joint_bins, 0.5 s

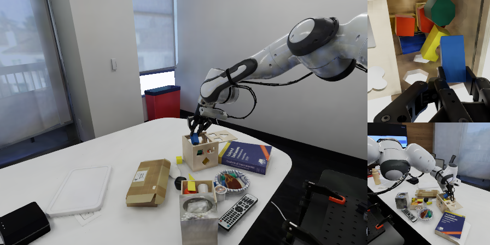R joints -46 69 35 -69 -25 141 16, 752 -261 154, 29 18 -94, 51 81 31, 30. Camera 158 544 616, 59 -72 -37, -78 -63 -3

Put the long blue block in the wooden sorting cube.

163 118 88 128 126 137 212 0
